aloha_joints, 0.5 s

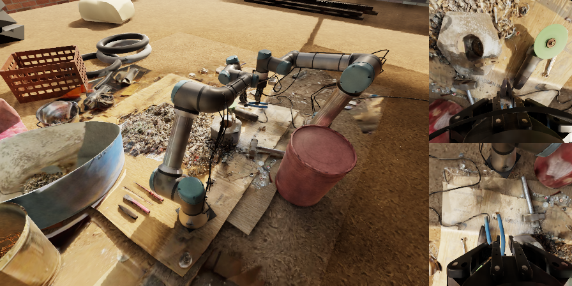R joints 103 -105 117 -102 -90 -20, 335 -237 232, -1 0 -100, -54 84 0, 24. L joints 29 -53 64 -106 -110 74, 406 -202 191, -26 -24 -94, 70 -72 0, 29. Camera -548 702 1042, 60 -41 -68, -56 -83 0
[0.501, -0.921, 1.112, -1.857, -1.923, 1.288, 0.33, 1.793, -1.829, 2.042, -1.780, -1.573, -0.349, 0.28]

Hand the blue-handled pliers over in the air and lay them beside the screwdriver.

[0.501, -0.921, 1.112, -1.857, -1.923, 1.288, 0.00, 1.791, -1.837, 2.035, -1.766, -1.573, -0.350, 0.27]
